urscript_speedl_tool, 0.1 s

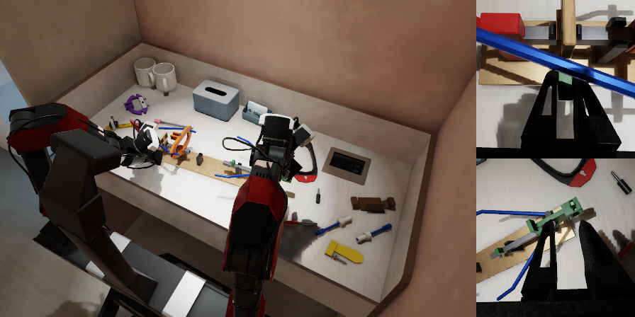R 130 653 583, 33 71 62, 66 29 -69, 19. L -263 809 755, 27 67 70, 93 1 -36, 12. Camera 854, 0 74 67, 100 0 0

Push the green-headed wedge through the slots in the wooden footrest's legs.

speedl(in_tool([0.000, 0.000, 0.000, 0.00, 0.00, 0.00]), a=5) # right
rq_move(204) # right
speedl(in_tool([0.018, -0.006, 0.018, 0.00, 0.00, 0.00]), a=5) # left
rq_move(255) # left
